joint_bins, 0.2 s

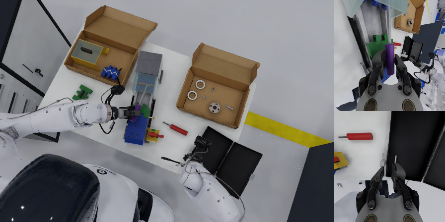R joints -25 -13 -14 -130 20 51 11, 322 -266 88, 43 5 -90, -10 -99 -11, 20. L joints 53 -40 -26 -114 -28 35 -14, 408 45 141, 45 -62 -64, 5 -70 71, 24. Camera 174 -186 1321, 24 9 -97, 36 -93 1

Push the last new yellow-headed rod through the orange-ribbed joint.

112 129 130 135 145 122 103 47 128 128 129 127 129 127 128 16
